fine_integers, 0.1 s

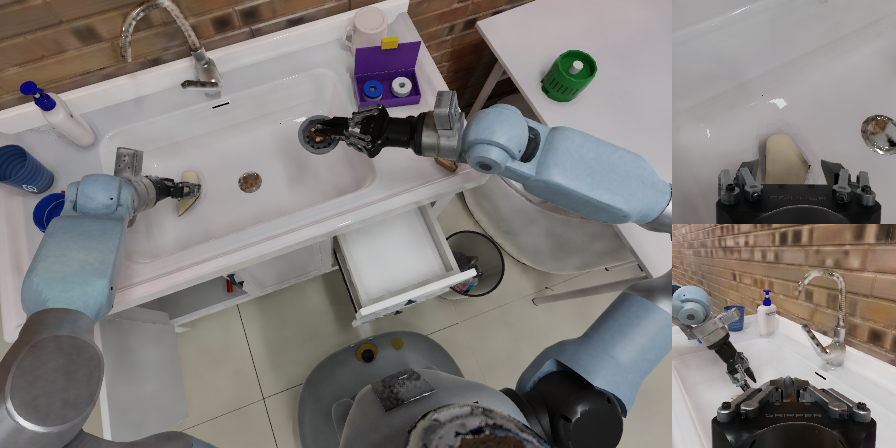R 560 -30 737, 55 78 -29, 82 -58 1, 13. L 678 291 484, 43 -26 -87, -53 -85 0, 70. Camera 201 73 1339, 28 -10 -95, -34 -94 0
56046,-3028,73735,-19206,-10060,-14284,1258,67838,29115,48356,27957,-7938,7510,6964

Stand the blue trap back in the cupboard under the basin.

56046,-3027,73726,-19221,-10061,-14281,0,67832,29072,48747,27914,-7918,7617,6734
